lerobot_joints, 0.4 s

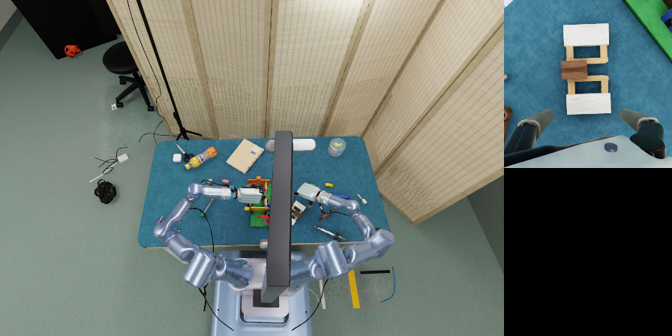R joints 19 -87 63 -70 143 34 89, 390 -215 70, -20 16 -97, 65 76 -1, 74, tips -5 51 135, -4 143 143, -12 86 85, -30 86 81, -49 91 78. L joints -35 -92 -75 -79 37 -62 164, 390 22 252, 76 -39 -52, -45 -89 2, 65, tips -8 54 136, -7 138 145, 5 86 85, 23 87 81, 41 93 78. Camera -154 43 1403, 49 1 -87, -1 -100 -1
{"right_j1.pos": 18.6, "right_j2.pos": -87.3, "right_j3.pos": 62.6, "right_j4.pos": -70.0, "right_j5.pos": 143.5, "right_j6.pos": 34.2, "right_j7.pos": 88.9, "right_grip.pos": 74, "right_thumb_x.pos": -4.9, "right_thumb_y.pos": 51.1, "right_thumb_z.pos": 135.0, "right_index_x.pos": -4.3, "right_index_y.pos": 142.7, "right_index_z.pos": 143.4, "right_middle_x.pos": -12.2, "right_middle_y.pos": 85.8, "right_middle_z.pos": 85.3, "right_ring_x.pos": -30.1, "right_ring_y.pos": 85.6, "right_ring_z.pos": 80.7, "right_little_x.pos": -49.2, "right_little_y.pos": 90.8, "right_little_z.pos": 78.0, "left_j1.pos": -35.3, "left_j2.pos": -91.7, "left_j3.pos": -75.0, "left_j4.pos": -78.8, "left_j5.pos": 37.2, "left_j6.pos": -62.4, "left_j7.pos": 164.3, "left_grip.pos": 65, "left_thumb_x.pos": -8.1, "left_thumb_y.pos": 54.2, "left_thumb_z.pos": 136.1, "left_index_x.pos": -7.5, "left_index_y.pos": 138.4, "left_index_z.pos": 144.6, "left_middle_x.pos": 4.7, "left_middle_y.pos": 85.7, "left_middle_z.pos": 85.4, "left_ring_x.pos": 22.6, "left_ring_y.pos": 86.9, "left_ring_z.pos": 81.1, "left_little_x.pos": 41.1, "left_little_y.pos": 93.4, "left_little_z.pos": 78.4}

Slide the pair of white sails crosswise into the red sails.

{"right_j1.pos": 19.1, "right_j2.pos": -88.3, "right_j3.pos": 63.5, "right_j4.pos": -67.2, "right_j5.pos": 143.8, "right_j6.pos": 37.9, "right_j7.pos": 86.8, "right_grip.pos": 81, "right_thumb_x.pos": -4.9, "right_thumb_y.pos": 51.3, "right_thumb_z.pos": 135.0, "right_index_x.pos": -4.3, "right_index_y.pos": 142.4, "right_index_z.pos": 143.4, "right_middle_x.pos": -12.2, "right_middle_y.pos": 85.8, "right_middle_z.pos": 85.3, "right_ring_x.pos": -30.1, "right_ring_y.pos": 85.5, "right_ring_z.pos": 80.8, "right_little_x.pos": -49.1, "right_little_y.pos": 90.8, "right_little_z.pos": 77.9, "left_j1.pos": -35.3, "left_j2.pos": -91.7, "left_j3.pos": -75.0, "left_j4.pos": -78.8, "left_j5.pos": 37.2, "left_j6.pos": -62.4, "left_j7.pos": 164.3, "left_grip.pos": 21, "left_thumb_x.pos": -8.2, "left_thumb_y.pos": 53.7, "left_thumb_z.pos": 136.1, "left_index_x.pos": -7.4, "left_index_y.pos": 137.6, "left_index_z.pos": 144.5, "left_middle_x.pos": 4.7, "left_middle_y.pos": 85.7, "left_middle_z.pos": 85.5, "left_ring_x.pos": 22.6, "left_ring_y.pos": 86.9, "left_ring_z.pos": 81.1, "left_little_x.pos": 41.1, "left_little_y.pos": 93.4, "left_little_z.pos": 78.4}
